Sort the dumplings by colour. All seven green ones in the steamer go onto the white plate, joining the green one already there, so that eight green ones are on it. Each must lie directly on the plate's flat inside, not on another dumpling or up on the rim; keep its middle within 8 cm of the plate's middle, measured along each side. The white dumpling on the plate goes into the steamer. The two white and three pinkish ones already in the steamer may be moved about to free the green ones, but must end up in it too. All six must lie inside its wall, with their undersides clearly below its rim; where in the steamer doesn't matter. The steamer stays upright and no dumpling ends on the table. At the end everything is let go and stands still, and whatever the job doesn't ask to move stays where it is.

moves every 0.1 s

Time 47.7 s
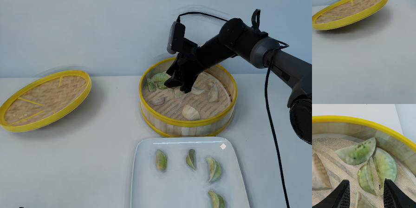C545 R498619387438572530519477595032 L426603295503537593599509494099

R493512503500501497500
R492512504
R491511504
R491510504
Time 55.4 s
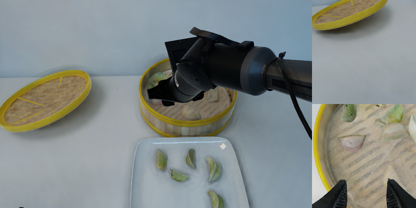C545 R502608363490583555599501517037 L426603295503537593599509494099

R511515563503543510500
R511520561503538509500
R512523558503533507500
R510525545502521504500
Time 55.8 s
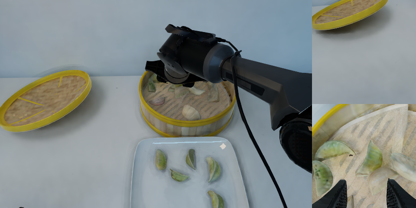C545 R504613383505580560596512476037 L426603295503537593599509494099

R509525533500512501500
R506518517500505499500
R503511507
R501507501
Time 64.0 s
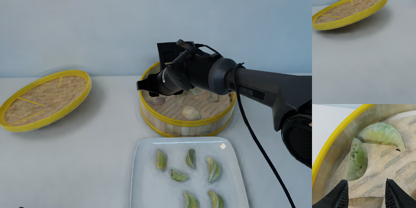C545 R492620381477577560597512522035 L426603295503537593599509494099

R496491507503499503500
R496488507504500503500
R497489506503500503500
R498490506503500503500
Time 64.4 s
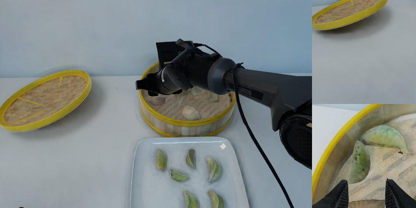C545 R491620382476576560597513522035 L426603295503537593599509494099

R498491505503500503500
R499494504
R499495502
R500497500
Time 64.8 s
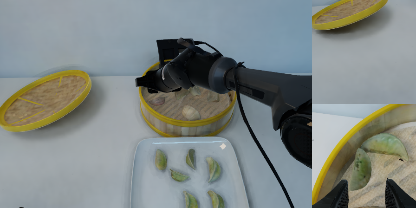C545 R491619383475574562596514523035 L426603295503537593599509494099

R500498499
R500498500
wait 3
R500501501500502501500
R499504503500503502500
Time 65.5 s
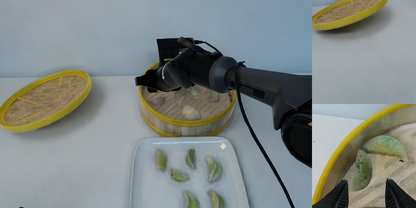C545 R490618383474574562596515523035 L426603295503537593599509494099

R497506503499505503500
R496508504499505503500
R495510504499505502500
R495513504499504501500
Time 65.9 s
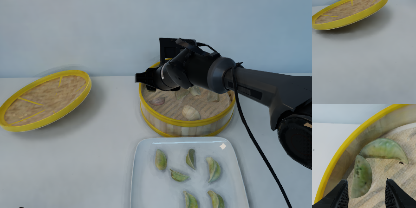C545 R490618385475573564597520515035 L426603295503537593599509494099

R495514506
R495515507
R494516506
R495517506
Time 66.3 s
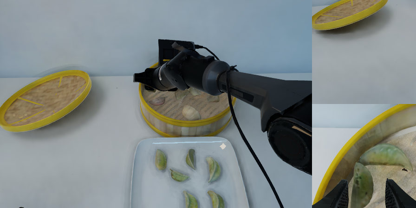C545 R489621388475572565597522513035 L426603295503537593599509494099

R496517505
R497517505
R497516503
R497514501
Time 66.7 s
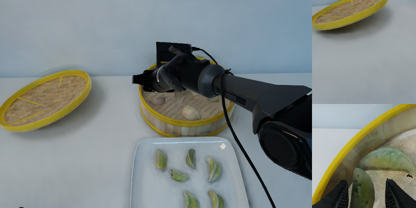C545 R488623390475572565597521514035 L426603295503537593599509494099

R498511499498499498493
R498509498498499498493
R498508498498499498486
R498508497498500498486
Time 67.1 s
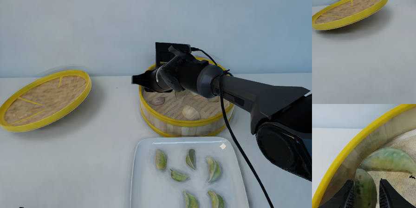C545 R487624390475572564597521514024 L426603295503537593599509494099

R499509497498500498486
R500509497498500498489
R501508498499500499491
R502507498499500499494
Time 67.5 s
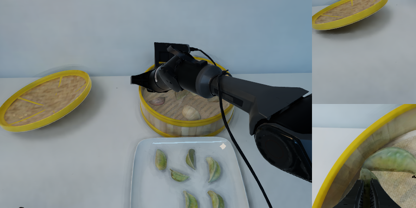C545 R487624390475572564597521514007 L426603295503537593599509494099

R502507498499500499495
R502507498499500499495
R501507498499500499495
R501506498
R501506498
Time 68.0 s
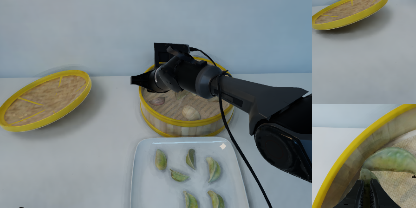C545 R487624390475572564597521514007 L426603295503537593599509494099

R501505499
R502505499
R501505499
R501505498
R501504498
R501504499
R502503498499500499526
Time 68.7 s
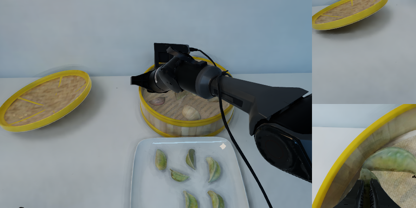C545 R487624390475572565597521514010 L426603295503537593599509494099

R503502498499500499526
R502502498499500500518
R500495501
R505496503498500494505
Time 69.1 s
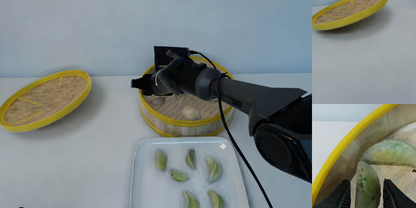C545 R487626389476573563597520515031 L426603295503537593599509494099

R508496504497500488505
R509497506496500483508
R509498506495500481505
R507500504496500486500
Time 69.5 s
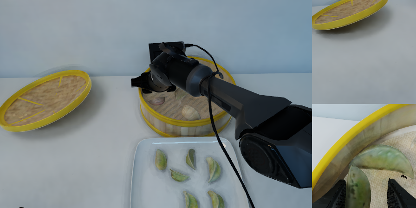C545 R489627391489580559599504514038 L426603295503537593599509494099

R505501502498500492500
R503500501500500497493
R501499501500500499493
R501499500500500499486
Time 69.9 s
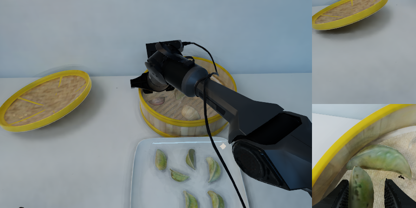C545 R490627391492580559599500514031 L426603295503537593599509494099

R501499500500500499486
R502499501500500499486
R504499502500500499487
R504498502500500500488
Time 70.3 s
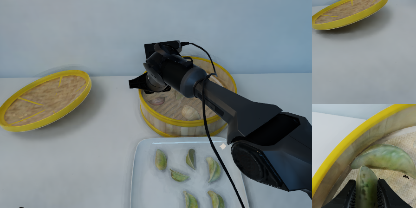C545 R489628391491580559599500515020 L426603295503537593599509494099

R504498502500500500493
R504499502500500500493
R504499502500501500493
R504499502
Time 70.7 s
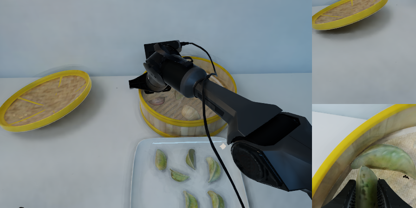C545 R489627391491580559599500515020 L426603295503537593599509494099

R504499502
R503499502
R503499502
R503499501
R503499501
R502499501
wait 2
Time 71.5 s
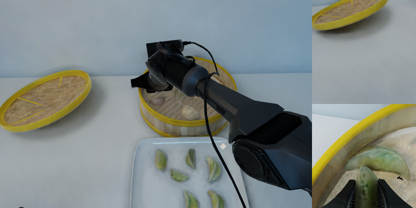C545 R490627391492580559599500514020 L426603295503537593599509494099

R498499499
R498499499
R498499499
R498500499
R498500499
R498500499
hold
R498500499
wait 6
R499488495
R499477490
R500461475499494499490
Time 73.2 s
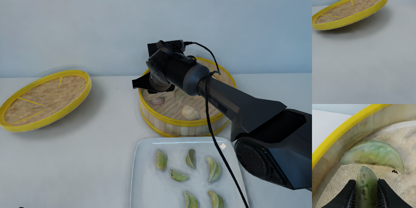C545 R492627389494583556599498514020 L426603295503537593599509494099

R498445464500490499490
R493438453502479498490
R486437446503470498490
R483449439502464497490
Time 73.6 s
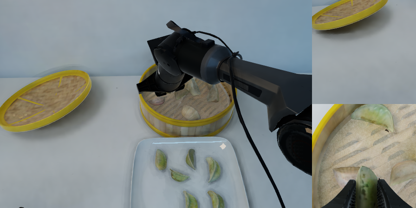C545 R495614372491586550594490534020 L426603295503537593599509494099

R483461436501462496490
R484472434500461496490
R484479433500461496490
R485487433500461496490
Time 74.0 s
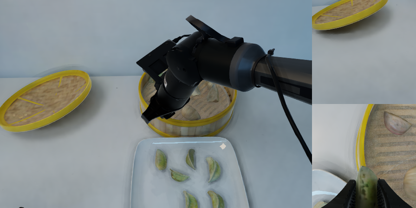C545 R495610351482590539574486566020 L426603295503537593599509494099

R485493433500461496490
R485503435500461496490
R485511438500462497490
R485523447501469499490
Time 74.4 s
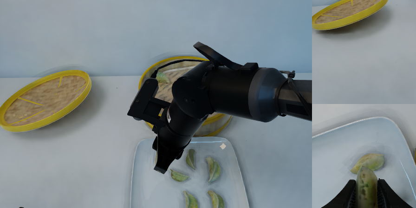C545 R495617324478595521533487593020 L426603295503537593599509494099

R484533454501476501490
R484531472503486504490
R485526487503493505490
R485517499504497506490
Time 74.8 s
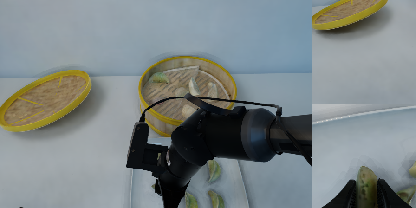C545 R495628313478596516517488598020 L426603295503537593599509494099

R486510504504499506490
R486501505504500506514
R487496506503501506511
R488493506503501505507
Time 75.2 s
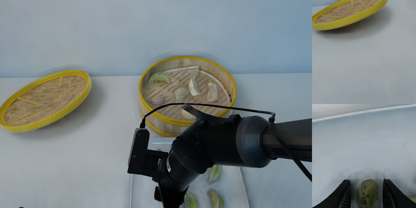C545 R494633313477596517516487598030 L426603295503537593599509494099

R489493505502500505500
R489493504502501505500
R489493504502500505500
R490494504502500504500
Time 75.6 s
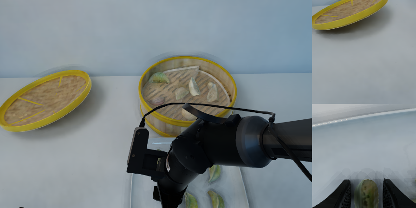C545 R493632313475595517517487598030 L426603295503537593599509494099

R492495504502500503500
R494495503
R496497502
R498498501
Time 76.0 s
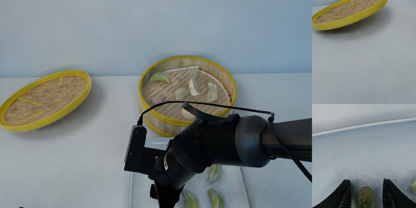C545 R492631314473595518517486598030 L426603295503537593599509494099

hold
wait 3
R501488504
R501477507
R504461523501503503524
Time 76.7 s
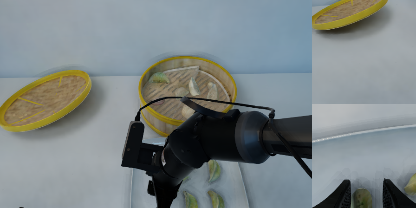C545 R490629315472594518517486598030 L426603295503537593599509494099

R507449537502505506524
R511451556504510514513
R514457565506514519500
R515470571508516523500
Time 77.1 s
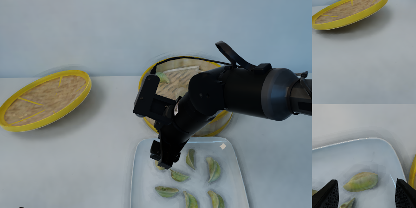C545 R492615330463589525528485595053 L426603295503537593599509494099

R514478575510517524500
R513487577511518523500
R514495577511519521500
R514501576509519519500
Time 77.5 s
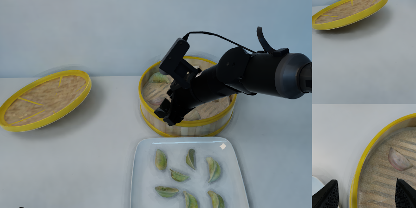C545 R495609355448574543550486585053 L426603295503537593599509494099

R514504576508519518500
R513509573506516515500
R512513570506513513500
R507516554504508508500
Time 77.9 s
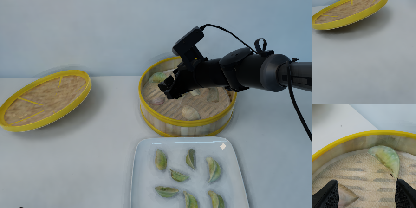C545 R498613382445559560569492572053 L426603295503537593599509494099

R503517539503504504500
R501511520
R501505508
R502500503
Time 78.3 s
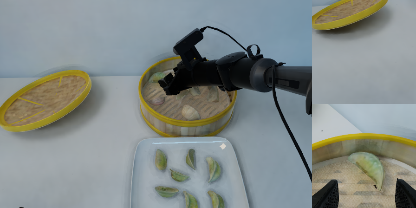C545 R498617389446557562571492570053 L426603295503537593599509494099

R502498502
R502498501
R502499501
R502499501
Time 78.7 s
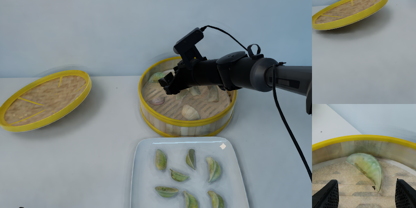C545 R498617389446556562571492570053 L426603295503537593599509494099

hold
hold
hold
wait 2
R496505503500498500500
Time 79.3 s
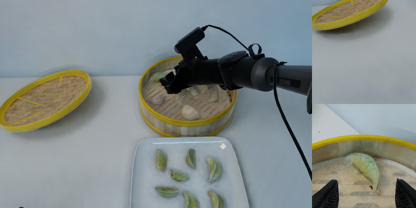C545 R499617390446556563572492569053 L426603295503537593599509494099

R492510507501496500500
R488514510501496500500
R486516510500496500500
R485516510
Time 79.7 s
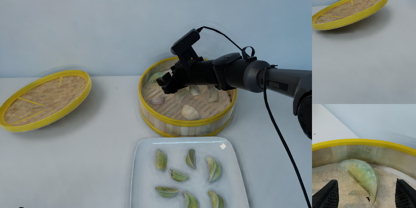C545 R496621394444555562570491571053 L426603295503537593599509494099

R484515510
R485514508
R485514506
R487511502
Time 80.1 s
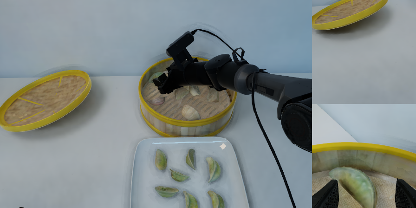C545 R494624398444555562570490571053 L426603295503537593599509494099

R490508500
R493505499499499500493
R495504498499499500493
R497503495499500500486
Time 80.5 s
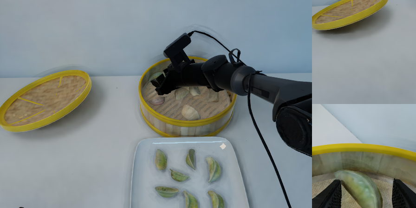C545 R492626398443555561569491572045 L426603295503537593599509494099

R499503492500500500486
R501504490500500500486
R502504488500500500488
R500504490499500500486
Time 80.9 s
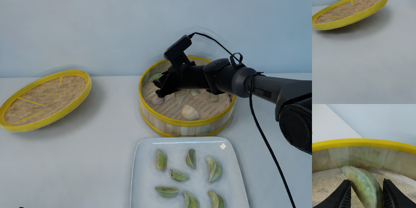C545 R492626396443554562569491572028 L426603295503537593599509494099

R499504493499500500486
R499504495499500499486
R499504495499500499493
R499504495498500499493
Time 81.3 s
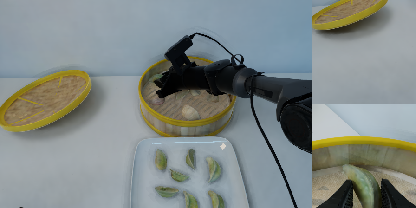C545 R492626396443554562569491572026 L426603295503537593599509494099

R499504495498500499493
R499504496
R499504497
R499504497
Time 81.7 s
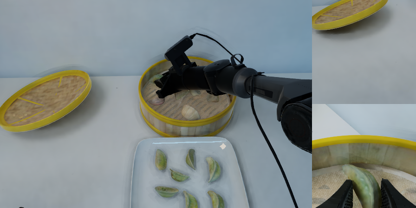C545 R493626396444555562570491571026 L426603295503537593599509494099

R499503498
R499503498
R499503499
R499503499
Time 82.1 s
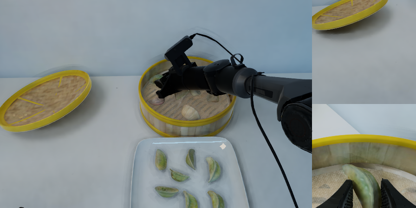C545 R493626396444555562570491571026 L426603295503537593599509494099

R499502499
R499502499
R499502499
R499502499
R499502499
R499502499
R499502499
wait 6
R503489494
R507477489
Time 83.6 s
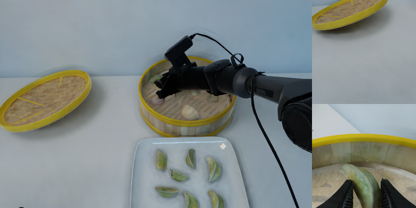C545 R493626395444555562570491571026 L426603295503537593599509494099

R510461473499499499490
R513444461499498498490
R511437448499495496490
R508435440499493494490
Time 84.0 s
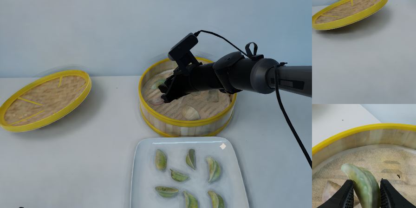C545 R496616378444562555565493575025 L426603295503537593599509494099

R504449432496491492490
R501462427494491490490
R499476424492491489490
R498483423492492488490
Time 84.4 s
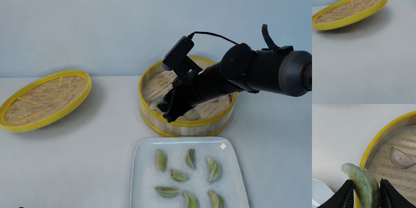C545 R495608351447575539553494584025 L426603295503537593599509494099

R496491424492492487490
R495497425492493487490
R493506428493493487490
R493513430494494487490
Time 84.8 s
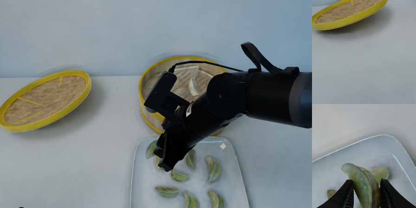C545 R493611326456586525543496590025 L426603295503537593599509494099

R491523438496496491490
R491529446498497494490
R491528466
R490524484503501503490
